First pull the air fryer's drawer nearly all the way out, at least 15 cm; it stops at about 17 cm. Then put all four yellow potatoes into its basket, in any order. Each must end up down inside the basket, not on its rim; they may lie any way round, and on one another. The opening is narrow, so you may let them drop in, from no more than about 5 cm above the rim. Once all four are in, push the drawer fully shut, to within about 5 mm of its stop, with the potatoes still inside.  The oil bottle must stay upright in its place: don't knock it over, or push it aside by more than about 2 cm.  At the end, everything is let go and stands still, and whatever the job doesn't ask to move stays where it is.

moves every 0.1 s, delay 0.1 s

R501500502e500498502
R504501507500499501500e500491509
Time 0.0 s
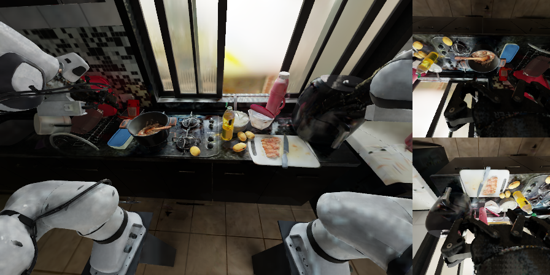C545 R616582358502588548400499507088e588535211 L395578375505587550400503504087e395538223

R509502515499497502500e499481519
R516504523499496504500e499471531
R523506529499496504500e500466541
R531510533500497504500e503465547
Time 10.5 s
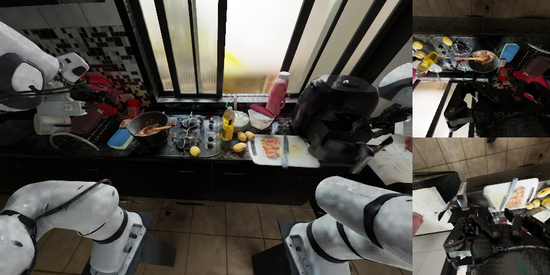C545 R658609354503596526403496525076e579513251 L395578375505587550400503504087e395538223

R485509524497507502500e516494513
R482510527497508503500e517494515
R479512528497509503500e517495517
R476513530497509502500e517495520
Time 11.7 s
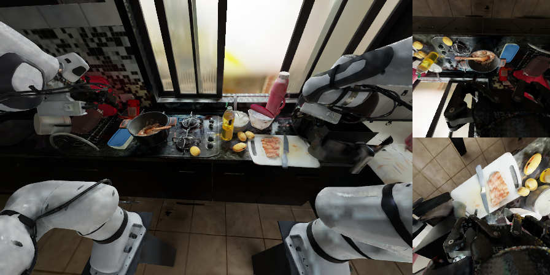C545 R619628388499599511421492560076e596510278 L395578375505587550400503504087e395538223

R448523521497510500500e500505532
R447524518497510500500e498506531
R448524514497510500500e496507530
R448524512498510500500e494508529
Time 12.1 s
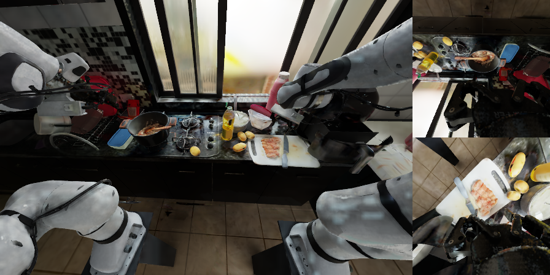C545 R594639397499600506432495573076e595513292 L395578375505587550400503504087e395538223

R448523509498509499500e491509526
R450523505498508499500e489509524
R453522502498508499500e489509522
R457521500499508499500e489509519
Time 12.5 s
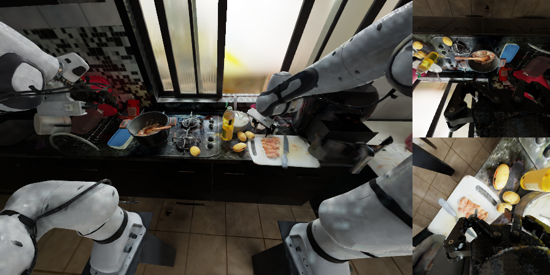C545 R572649399499600502442498581076e591516302 L395578375505587550400503504087e395538223

R460519498499507499500e489509517
R463517497499506500500e489508515
R469515497499505500500e490508513
R474513497500505499500e491507510
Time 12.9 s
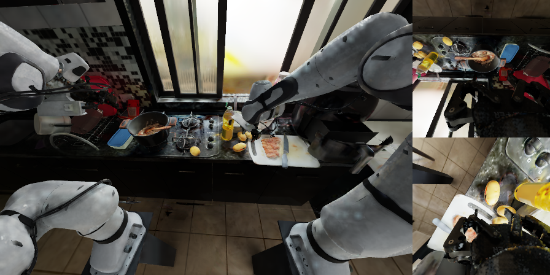C545 R556657397499600500449500586076e587520308 L395578375505587550400503504087e395538223

R479510497500504499500e493505508
R485506498e495504505
R493503500e498502503
R498501501e499501501
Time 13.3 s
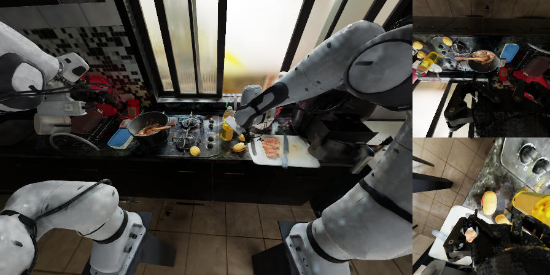C545 R549660396500600499452500588076e585522311 L395578375505587550400503504087e395538223

hold
hold
hold
hold
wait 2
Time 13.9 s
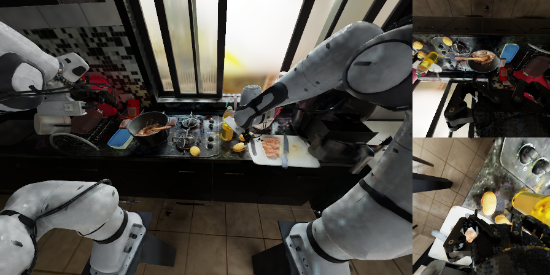C545 R549660396500600500452500588076e584522312 L395578375505587550400503504087e395538223

hold
R500515500
R500526500
R499531501
R499515502
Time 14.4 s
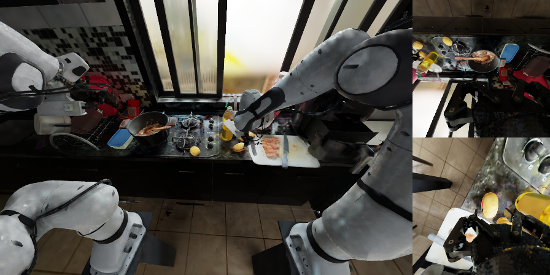C545 R549669396500600500452500588076e584524315 L395578375505587550400503504087e395538223

R499508502500501500500
R499510500
R500515500
R500513502
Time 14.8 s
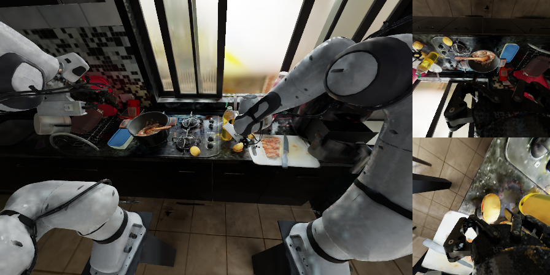C545 R548673396500600500453500588076e583527319 L395578375505587550400503504087e395538223

R500508501
R499507501
R499507501
R500508501
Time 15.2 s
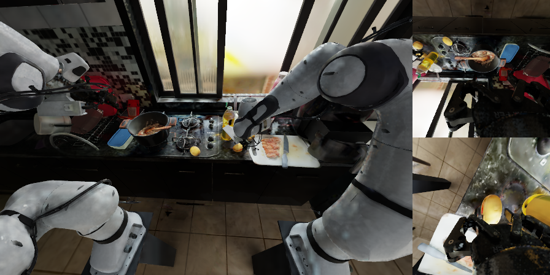C545 R548676396500600500453500588076e582529321 L395578375505587550400503504087e395538223

R500507501
R499504501500500500460
R499502501500500500460
R500500500500500500460
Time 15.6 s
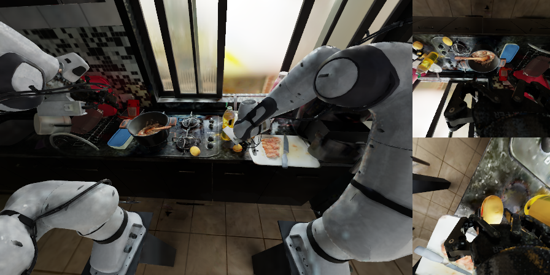C545 R548678397500600500453500588063e582530322 L395578375505587550400503504087e395538223

R501500500500500500460
R500500500500500500460
R500501500500500500460
R504476500500499500460
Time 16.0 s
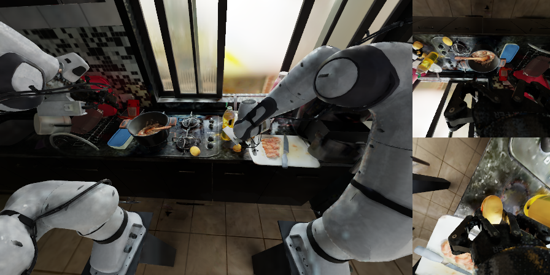C545 R548678397500600500453500588053e583528320 L395578375505587550400503504087e395538223

R508452499501498499490
R519444498503491498490
R526459495504485497490
R530481497505484497490
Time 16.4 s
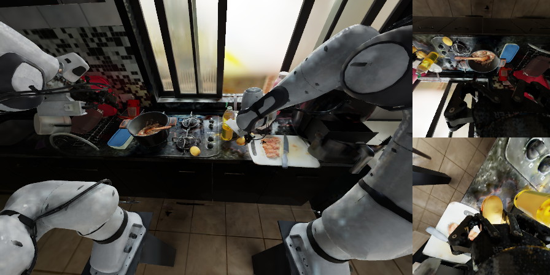C545 R555660396503600504442498582053e586521310 L395578375505587550400503504087e395538223

R529483500507483497490
R527480499507483496490
R528480497507483496490
R528481499506483496490
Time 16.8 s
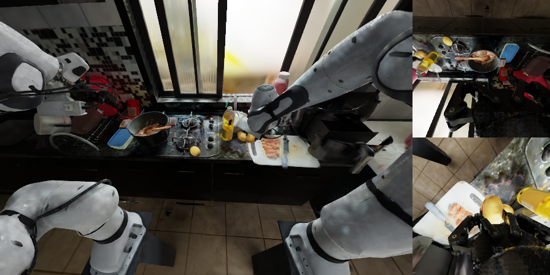C545 R566653396506599514423495564053e589516301 L395578375505587550400503504087e395538223

R528482499506483497490
R528482499506483497490
R528481499507483497490
R528481499507483496490
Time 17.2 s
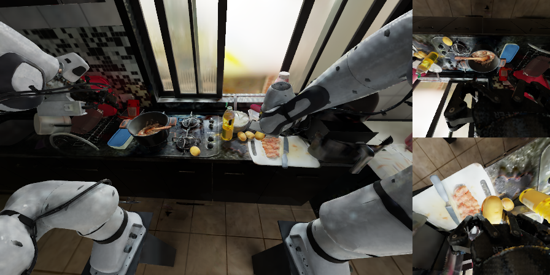C545 R578646397506597525409495542053e592513292 L395578375505587550400503504087e395538223

R528481499507483496490
R528481499507483496490
R529481499507483497490
R535476498508485497490
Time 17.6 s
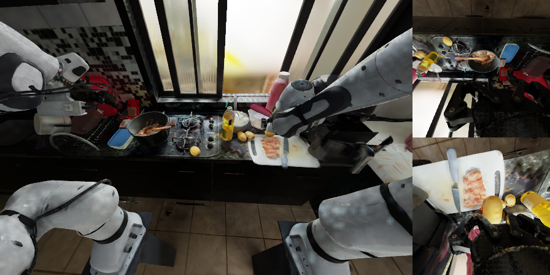C545 R590638397504593536402498517053e595511282 L395578375505587550400503504087e395538223

R541472498509487497490
R547468497509493497490
R547467498509498499490
R548467499510501499490
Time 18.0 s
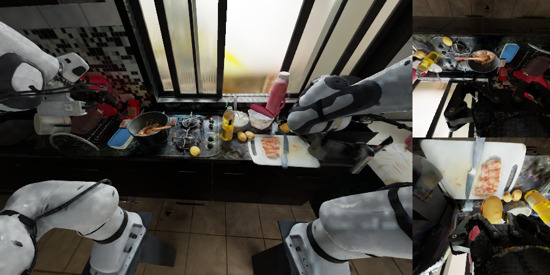C545 R609625396504588548400501506053e599510271 L395578375505587550400503504087e395538223

R549468498510502499490
R542478498509502499490
R536485499508502500490
R531491500507501500490
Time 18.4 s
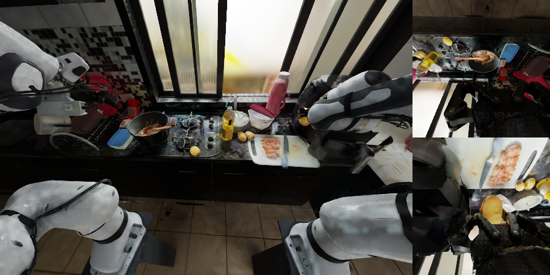C545 R627616396507581559401501510053e603510262 L395578375505587550400503504087e395538223

R522493500505501500490
R524496499505501500490
R528498500507501499490
R538501499508502499490
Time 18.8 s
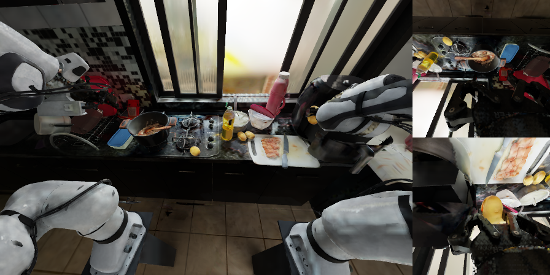C545 R639614395509575565401501512053e609511262 L395578375505587550400503504087e395538223

R526501500505501500490
R524501502505501500490
R530500502507501500490
R537503500508502499490
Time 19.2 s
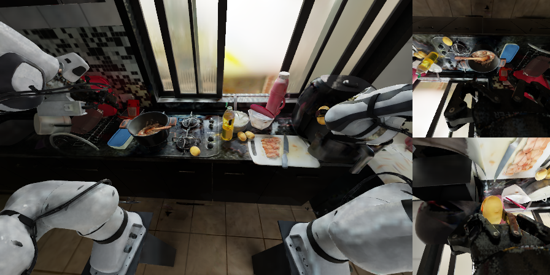C545 R651614395512569571401501515053e618513263 L395578375505587550400503504087e395538223

R524502500505501500490
R524504502504501499490
R529507502505501499490
R534511501506501500490
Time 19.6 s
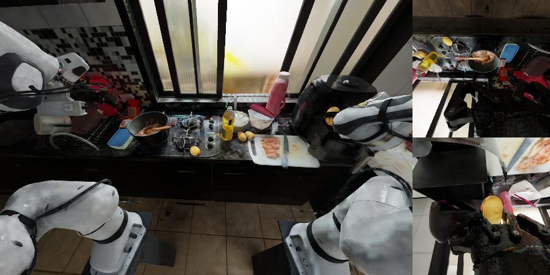C545 R661616395514565575402501517053e627517263 L395578375505587550400503504087e395538223

R523508501505500500490
R517509503
R513511503
R513512503
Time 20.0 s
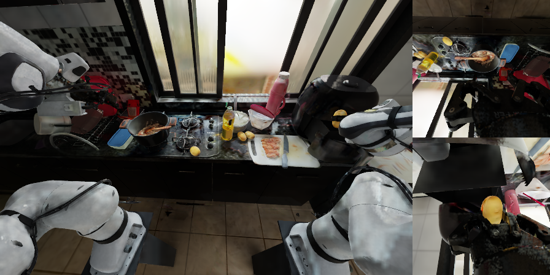C545 R671622395515561578402501518053e639523264 L395578375505587550400503504087e395538223

R512509502
R509507502
R507505502501500500490
R506505502
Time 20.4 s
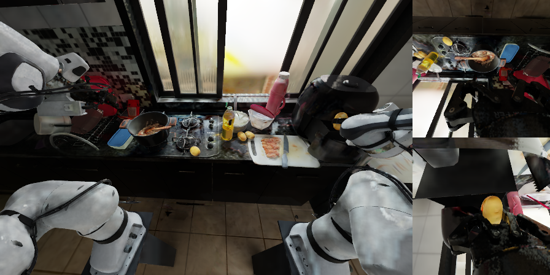C545 R675625395515561578402500518053e643526265 L395578375505587550400503504087e395538223

R506505501
R505504501
R506504502
R504503501
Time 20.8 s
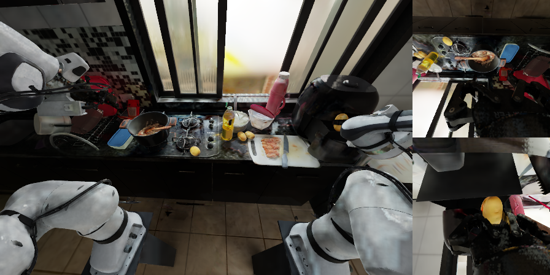C545 R677627395515561578402500518053e646527266 L395578375505587550400503504087e395538223

R502501502
hold
hold
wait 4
R500499500501500500525
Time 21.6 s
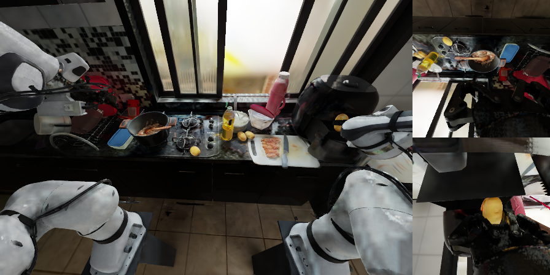C545 R678627396515561578402500518053e646528265 L395578375505587550400503504087e395538223

R500499500501500500525
R483487488496499501525
R466474476491498502517
R457469466486498501508
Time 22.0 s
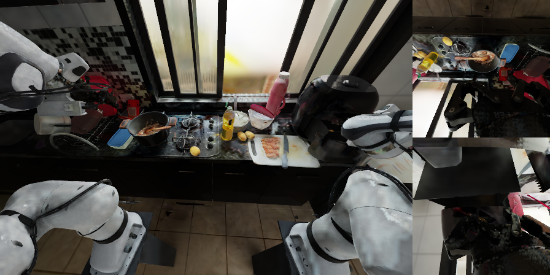C545 R672622393512563576401500516078e640525261 L395578375505587550400503504087e395538223

R456469467486498501500e430474455
R457475472488497502500e443486457
R456481473488497501500e449491461
R455486477489497500500e456496466
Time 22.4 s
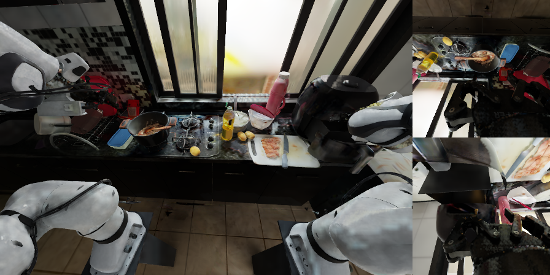C545 R657613384508573568401500512077e621517249 L395578375505587550400503504087e395538223

R470492485493499500500e472499478
R476499491495499500500
R471505495495497500500
R461504495494497500500
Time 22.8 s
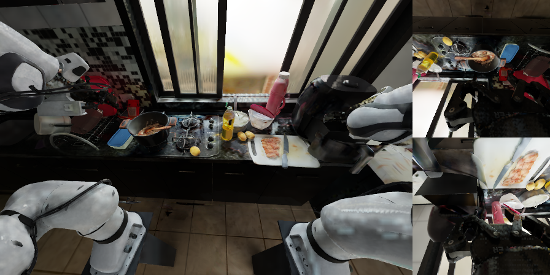C545 R644611381506579561400501508077e611516242 L395578375505587550400503504087e395538223

R476502495496499500500
R478507497496499499500
R472511500496497499500
R463513501496497499500
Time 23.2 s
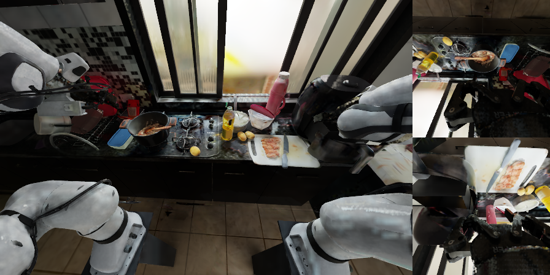C545 R632613380505582557400503504077e608516241 L395578375505587550400503504087e395538223

R478509501497498499500
R478509501497498499500
R473511500496498499500
R463513501496497500500
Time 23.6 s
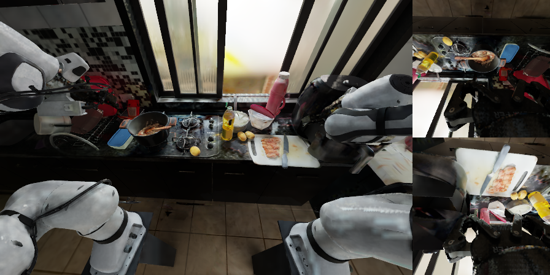C545 R620616381503584554400504500077e606514244 L395578375505587550400503504087e395538223

R476509501497498500500e502498508
R479509501497498500500
R473510501496497499500
R464513502495497499500
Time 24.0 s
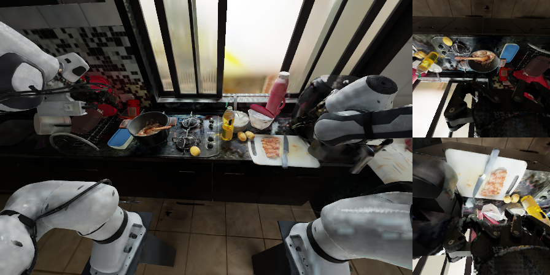C545 R609620381501587550400504495077e605513247 L395578375505587550400503504087e395538223

R476509501497499499500
R478509501497498499500
R473510500496497499500
R464513501495497500500
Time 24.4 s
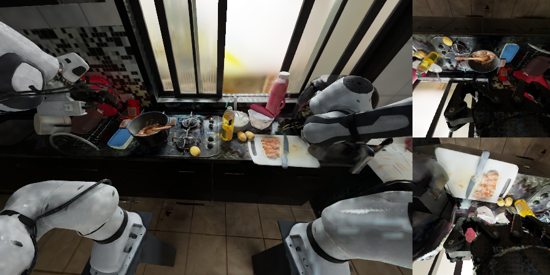C545 R597623382501589546401506490077e604512252 L395578375505587550400503504087e395538223

R476509502497499500500
R478509501497498499500
R472511501496497499500
R464512502495497499500
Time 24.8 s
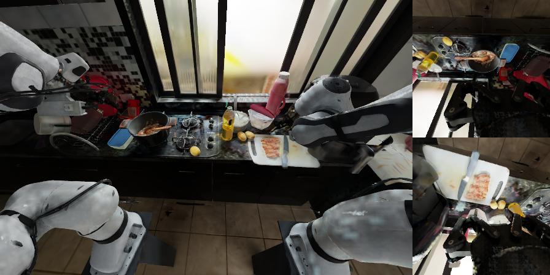C545 R586627383499591542401506486077e602511258 L395578375505587550400503504087e395538223

R477509502497499500500
R478508501497499499500
R472511500496497499500
R463513501495497499500
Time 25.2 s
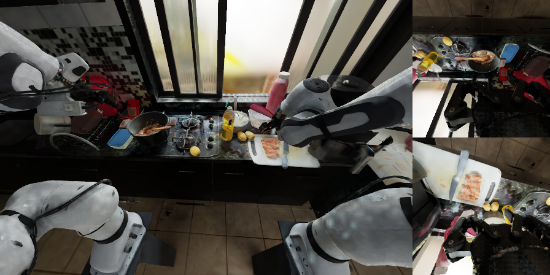C545 R574630384499592538402507481077e599510264 L395578375505587550400503504087e395538223

R477510502497498500500
R479508501497498499500
R472510500496497499500
R463513502495497499500
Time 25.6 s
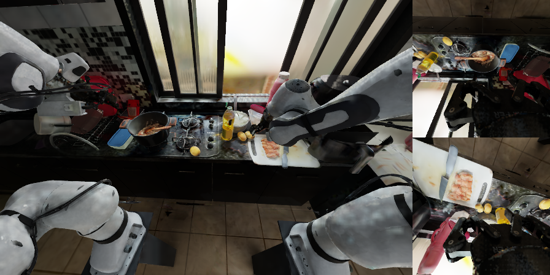C545 R563633384498594534403507476077e596510271 L395578375505587550400503504087e395538223

R476510502496499500500
R479509501497499500500
R473510500496497499500
R463513501495496499500
